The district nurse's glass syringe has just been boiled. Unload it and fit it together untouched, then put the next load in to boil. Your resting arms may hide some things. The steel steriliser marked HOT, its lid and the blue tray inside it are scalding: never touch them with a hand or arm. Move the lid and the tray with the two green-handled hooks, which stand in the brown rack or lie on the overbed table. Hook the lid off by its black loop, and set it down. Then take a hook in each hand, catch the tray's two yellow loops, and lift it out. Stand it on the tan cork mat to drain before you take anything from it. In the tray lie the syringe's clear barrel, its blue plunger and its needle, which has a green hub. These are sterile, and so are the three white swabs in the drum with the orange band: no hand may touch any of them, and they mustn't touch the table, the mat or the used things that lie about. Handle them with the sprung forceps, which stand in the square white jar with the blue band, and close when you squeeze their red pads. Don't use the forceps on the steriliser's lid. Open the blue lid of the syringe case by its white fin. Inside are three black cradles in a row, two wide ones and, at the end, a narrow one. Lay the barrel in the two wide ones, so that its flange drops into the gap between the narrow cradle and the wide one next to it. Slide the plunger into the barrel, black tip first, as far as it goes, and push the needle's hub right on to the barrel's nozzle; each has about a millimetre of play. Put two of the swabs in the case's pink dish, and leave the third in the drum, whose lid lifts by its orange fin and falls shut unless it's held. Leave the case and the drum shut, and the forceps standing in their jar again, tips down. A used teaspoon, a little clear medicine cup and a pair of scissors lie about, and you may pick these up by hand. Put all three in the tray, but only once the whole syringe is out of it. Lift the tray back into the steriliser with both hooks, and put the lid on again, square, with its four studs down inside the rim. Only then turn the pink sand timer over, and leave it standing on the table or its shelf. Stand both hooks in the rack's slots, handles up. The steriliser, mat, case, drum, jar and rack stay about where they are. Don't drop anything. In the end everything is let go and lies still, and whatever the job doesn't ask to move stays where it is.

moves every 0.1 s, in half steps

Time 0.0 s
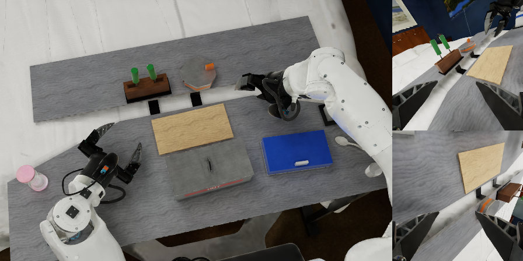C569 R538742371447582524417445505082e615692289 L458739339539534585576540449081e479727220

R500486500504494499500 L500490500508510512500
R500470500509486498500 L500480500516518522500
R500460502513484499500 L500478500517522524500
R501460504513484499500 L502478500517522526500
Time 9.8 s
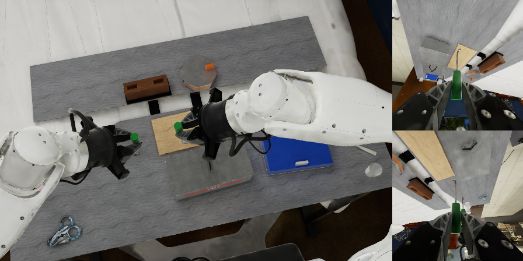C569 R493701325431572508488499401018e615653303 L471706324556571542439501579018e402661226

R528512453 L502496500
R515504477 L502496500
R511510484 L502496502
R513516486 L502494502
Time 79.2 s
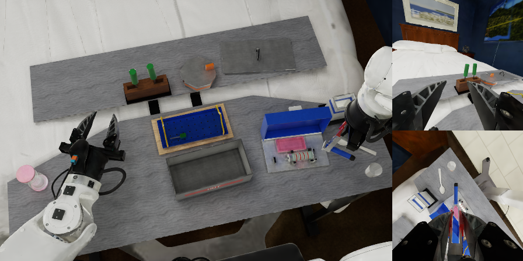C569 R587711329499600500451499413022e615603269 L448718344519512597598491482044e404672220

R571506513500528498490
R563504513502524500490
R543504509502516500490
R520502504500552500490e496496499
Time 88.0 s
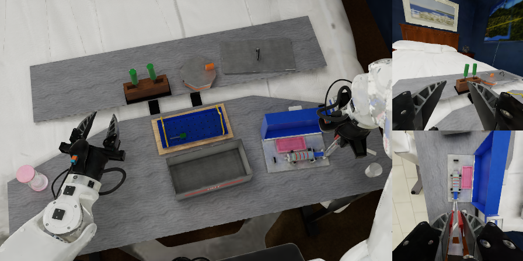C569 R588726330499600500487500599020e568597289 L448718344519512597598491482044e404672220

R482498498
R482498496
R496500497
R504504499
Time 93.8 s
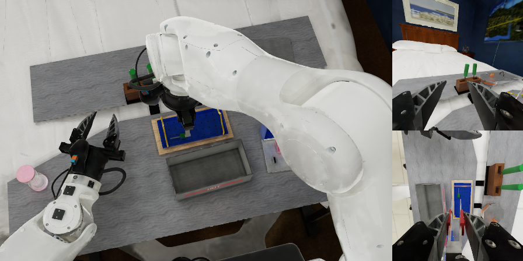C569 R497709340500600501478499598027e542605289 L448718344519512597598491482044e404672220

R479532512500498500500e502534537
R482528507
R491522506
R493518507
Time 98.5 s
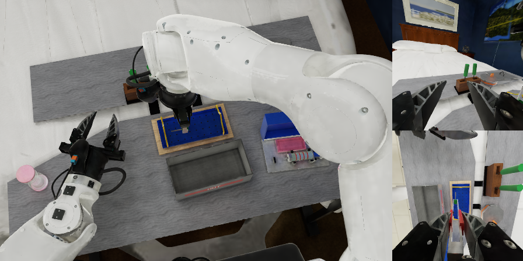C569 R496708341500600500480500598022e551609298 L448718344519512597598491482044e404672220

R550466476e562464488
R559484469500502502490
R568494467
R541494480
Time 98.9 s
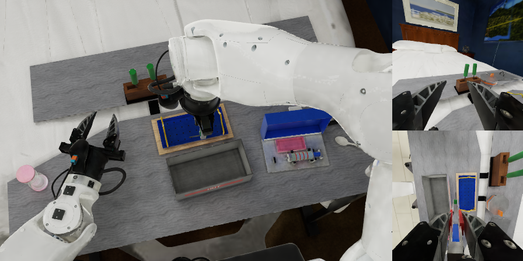C569 R507705335500600500481500598022e563603295 L448718344519512597598491482044e404672220

R543496480500504500490
R555498473
R570498468
R547498481
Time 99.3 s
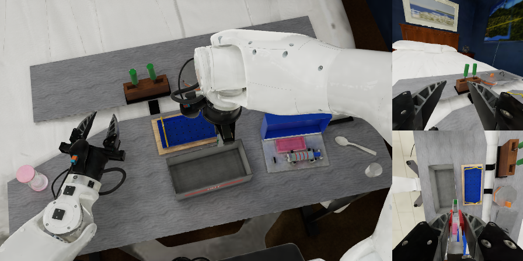C569 R518705330500600500483500598022e572599292 L448718344519512597598491482044e404672220

R547498481500502502490
R558500475
R569500471500504500490
R544498483
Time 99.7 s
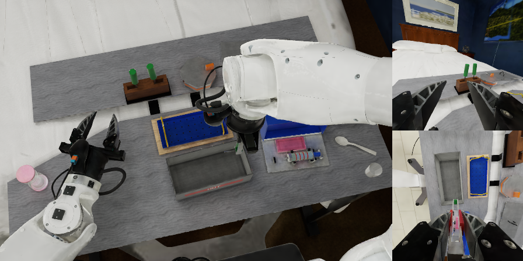C569 R529705325500600500484500599022e581597288 L448718344519512597598491482044e404672220

R547502489
R563508493
R573510491500504500490
R544504495e547508489
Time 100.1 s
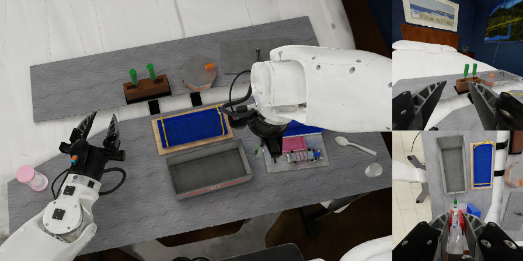C569 R541706324501600500485500599022e590597284 L448718344519512597598491482044e404672220

R543508501e546512493
R554516503
R571522504500504502490
R542512503
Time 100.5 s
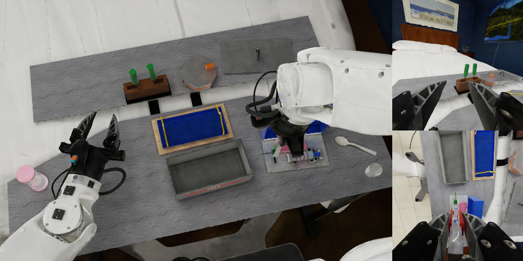C569 R552709325500600500487500599022e598599283 L448718344519512597598491482044e404672220

R524524501
R520536502
R523540497
R513536497
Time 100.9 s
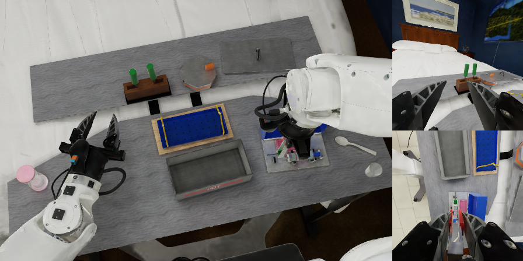C569 R556715326500600501487499599022e600602285 L448718344519512597598491482044e404672220

R505532497
R501526496
R499522496
R499518496
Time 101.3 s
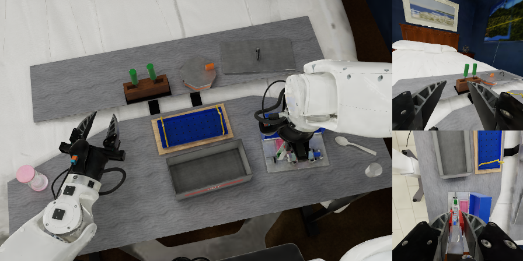C569 R556720326500600501487499599022e600604288 L448718344519512597598491482044e404672220

R499516496
R498514498e508512510
R498514498e508514510
R498512498
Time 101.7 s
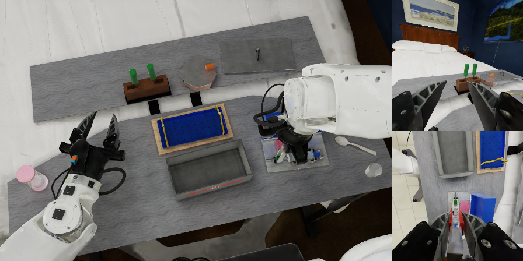C569 R556723326500600500487500599022e601606289 L448718344519512597598491482044e404672220

R498508500
hold
hold
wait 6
R504504499 L526504514495498503500
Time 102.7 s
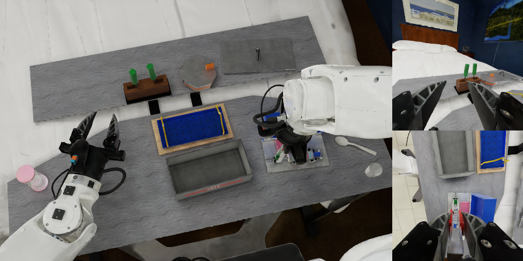C569 R556724326500600501487499599022e601606290 L449719344518514597598492483044e404673221

R506508499498498500490 L552506527489496504500
R510510500 L568498535491498502500
R510506502 L566496536491498502500
R508502502 L566500534489498502500
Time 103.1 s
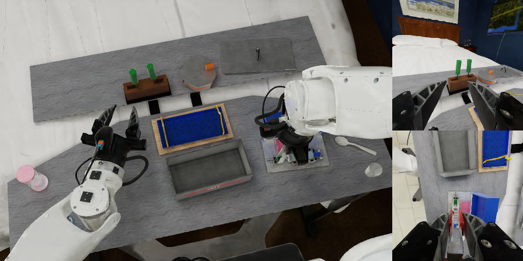C569 R557725326500600500486500599022e601607290 L461721350515523596599493486044e407682229

R506502501 L566498534489498502500
R508500502 L564500534489496504500
R508500502 L564500536489496504500
R508500502 L564502536489498502500e544554556
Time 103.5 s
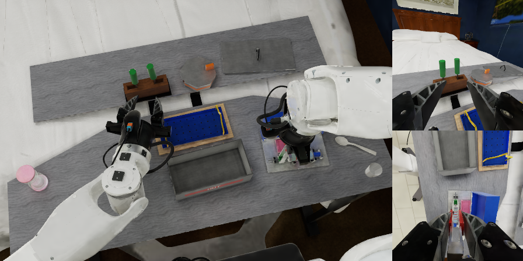C569 R558725326500600500486500599022e601607290 L474722357512532594599495489044e413692240

R508500502 L564502536489498502500e550552555
R510500502 L562504535487496501500
R510500502 L562502535487496503500
R512500502 L562502535489496504500
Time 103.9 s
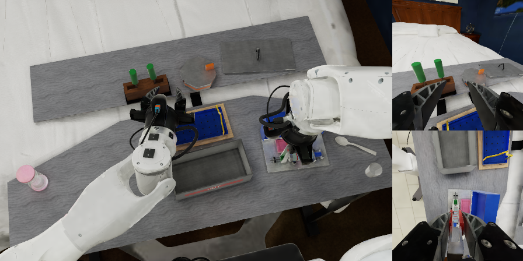C569 R559725326500600500486500599022e602607290 L487723364509541591600497492044e424700252

R512500502 L563504533489496504500
R512500502 L559504531489496504500
R508498502 L538500522494498501500e544518532
R504498501 L529502518496498501500e536514522
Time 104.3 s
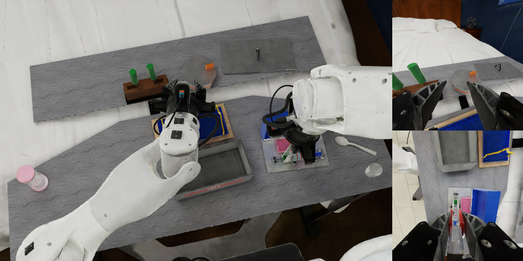C569 R561725326500600500486500599022e603607289 L496724369506547588600499494044e434704262

L525506515494498501500
L530502514494500501500
L521500515496498501500
L518502512496498501500
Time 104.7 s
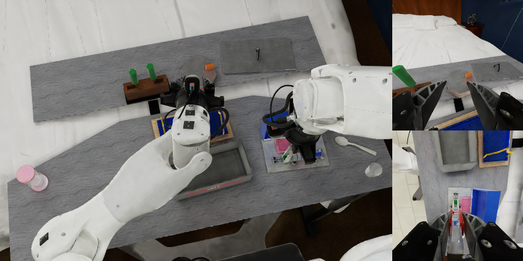C569 R561725326500600500486500599022e603607289 L501724372504550586600499495044e440705266

L517502508
L513502507498500502500
L511502506
L511502506498498502500
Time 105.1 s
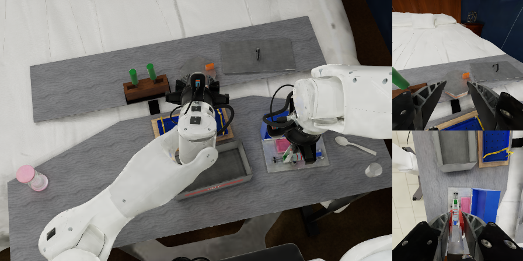C569 R561725326500600500486500599022e603607289 L504725373504552585600500496044e443705269

L511502506
L511500504
L504500503
hold
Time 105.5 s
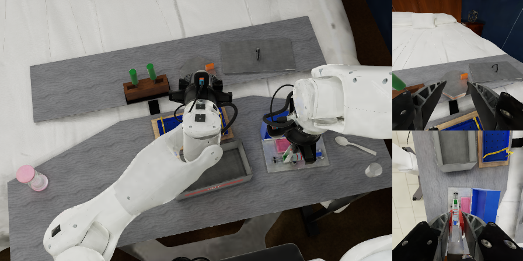C569 R561725326500600500486500599022e603607289 L505725374503552585600500496044e445705270

hold
hold
R500500500500498500509
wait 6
R500506500
R500512500
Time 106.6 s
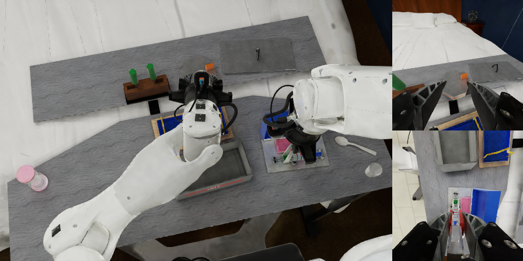C569 R561726326500600500485500599022e603607289 L505725374503552585600500496044e445705270

R500514500
R500508500
hold
hold
hold
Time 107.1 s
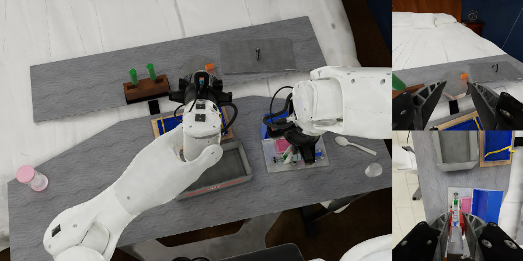C569 R561727326500600500486500599022e603607290 L505725374503552585600500496044e445705270

R500502500502500500514
hold
R501502496500500500496
R500500500500500498490
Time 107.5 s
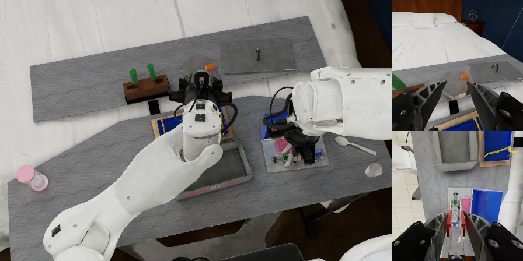C569 R561727327500600500485500599029e603607290 L505725374503552585600500496044e445705270

R500500500500500500494
hold
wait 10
R500476500
R500452500
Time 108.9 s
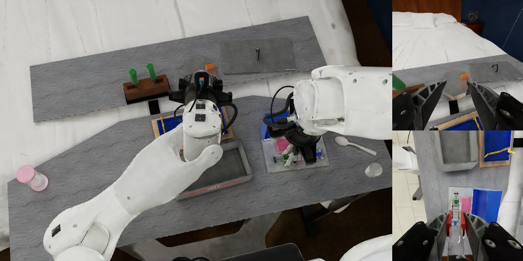C569 R561724326500600500485500599027e603606288 L505725374503552585600500496044e447705270

R508440510502484500500 L512510511496484499500
R519440516502468498500 L524520521494468499500
R526440524502464498500 L538524524494464499500
R525440526502462498500 L532524525494462501500
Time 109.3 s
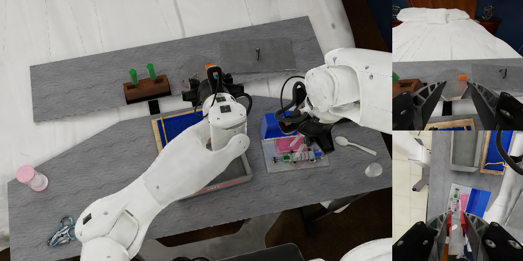C569 R565713328500600499463501593027e605602281 L510729378485556582598500518044e461706275

R527440526502464498500 L523524527494470499500
R526440524502464500500e526500471 L512524531496480499500e573492513
R526440524502464500500e530506474 L493526535498488500500e544496505
R521440525502464502500 L494530531
